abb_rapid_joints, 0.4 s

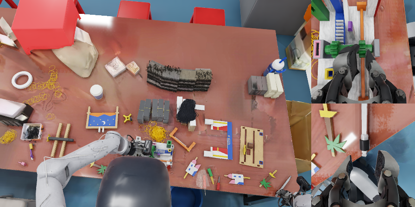R joints -91 -35 118 -45 -24 -12 65, 235 -716 47, 32 3 -95, -65 -72 -24, 42. L joints 33 -62 -6 -69 58 -42 -4, 377 -2 66, -7 -75 -66, -100 7 2, 10. Camera 58 -50 1396, 44 2 -90, 8 -100 1
T_ROB_R: MoveAbsJ [-90.7,-34.7,117.9,-45.0,-24.3,-12.1,65.2], vmax, fine, tool0;
T_ROB_R: g_MoveTo 42.0;
T_ROB_L: MoveAbsJ [33.5,-62.1,-6.2,-68.6,57.6,-42.4,-3.6], vmax, fine, tool0;
T_ROB_L: g_MoveTo 9.8;

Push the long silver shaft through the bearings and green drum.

T_ROB_R: MoveAbsJ [-78.1,-35.0,109.9,-30.9,-27.4,-18.4,61.3], vmax, fine, tool0;
T_ROB_R: g_MoveTo 39.7;
T_ROB_L: g_MoveTo 0.0;
